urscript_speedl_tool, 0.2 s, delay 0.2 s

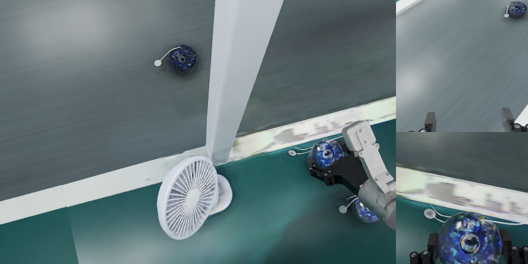R 264 982 169, -34 74 58, 87 0 50, 65. L -392 844 133, 37 58 72, 88 1 -47, 71. Camera 1054, 0 98 22, 100 0 0

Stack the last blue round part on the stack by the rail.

speedl(in_tool([-0.011, 0.000, 0.016, 0.00, 0.00, 0.00]), a=5) # right
rq_move(63) # right
speedl(in_tool([0.000, 0.000, 0.000, 0.00, 0.00, 0.00]), a=5) # left
rq_move(0) # left
